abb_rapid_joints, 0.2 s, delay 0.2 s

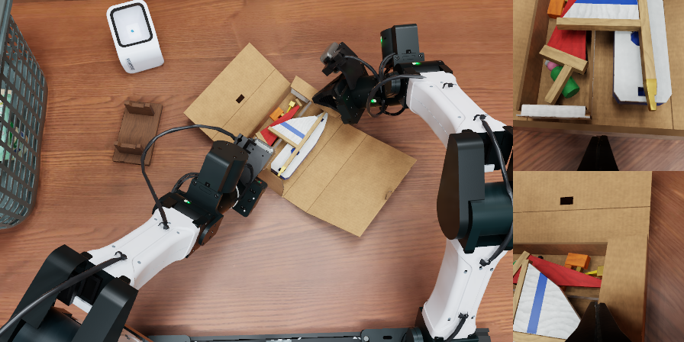R joints 3 123 86 -33 -46 -41, 458 -100 73, 22 73 -65, 83 -49 -27, 0. L joints -31 92 38 5 2 4, 314 35 56, 53 -41 -74, -61 -79 0, 0. Camera 31 32 901, 32 -1 -95, -3 -100 0
T_ROB_R: MoveAbsJ [2.8,123.4,85.8,-32.7,-45.7,-40.6], vmax, fine, tool0;
T_ROB_R: g_MoveTo 0.0;
T_ROB_L: MoveAbsJ [-30.9,92.0,37.9,5.2,2.2,4.1], vmax, fine, tool0;
T_ROB_L: g_MoveTo 0.0;

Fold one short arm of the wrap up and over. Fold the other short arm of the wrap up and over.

T_ROB_R: MoveAbsJ [2.4,124.3,84.6,-30.1,-45.6,-40.8], vmax, fine, tool0;
